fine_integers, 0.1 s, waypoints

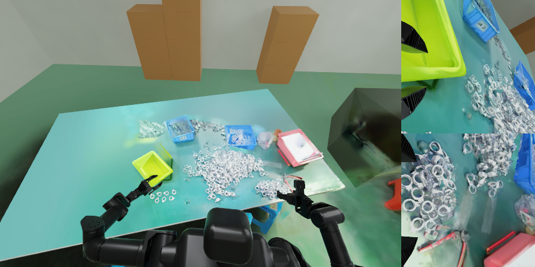R 406 -436 127, 67 6 -74, 9 -100 0, 94. L 458 415 75, 74 -51 -43, -66 -66 -36, 48. Camera -60 77 1196, 66 4 -75, 6 -100 0
40602,-43621,12716,-28994,-1265,-11139,9440,45763,41535,7502,22566,-12504,16140,4760

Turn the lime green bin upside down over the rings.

40527,-43654,12630,-29025,-1219,-11139,9440,45550,42136,6925,22469,-12428,16230,4764
